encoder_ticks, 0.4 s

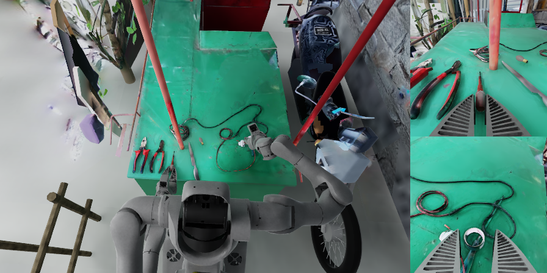R joints -30 -68 -30 -132 97 -60 -52, 519 -236 82, 61 3 -79, 39 -88 27, 65. L joints 117 -4 4 -137 6 8 -1, 325 200 16, 88 -1 -47, -1 -100 0, 19. Camera -158 -4 1291, 48 2 -88, 5 -100 1
1707,1272,1702,544,3152,1367,1453,65,3382,1998,2089,489,2116,2139,2032,19

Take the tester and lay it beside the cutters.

1714,1282,1687,558,3132,1363,1461,66,3373,1998,2088,504,2117,2128,2033,0
